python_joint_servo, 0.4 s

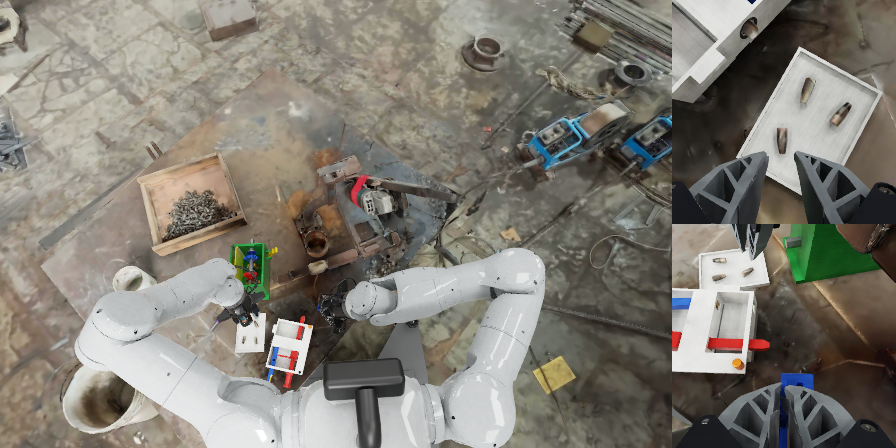R joints -3 -54 -24 -129 91 35 -23, 262 66 136, 13 52 -84, 97 -24 0, 5. L joints 147 39 -100 -106 4 -28 -35, 261 300 52, -24 -13 -96, -46 89 0, 18. Camera 51 39 1213, 41 -2 -91, -5 -100 -1
right.servo_j([-0.045, -0.941, -0.418, -2.246, 1.592, 0.605, -0.399])
right.gripper.move(0.005)
left.servo_j([2.563, 0.679, -1.740, -1.851, 0.072, -0.496, -0.603])
left.gripper.move(0.018)

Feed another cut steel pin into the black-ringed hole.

right.gripper.move(0.000)
left.servo_j([2.683, 0.701, -1.775, -1.804, 0.079, -0.444, -0.555])
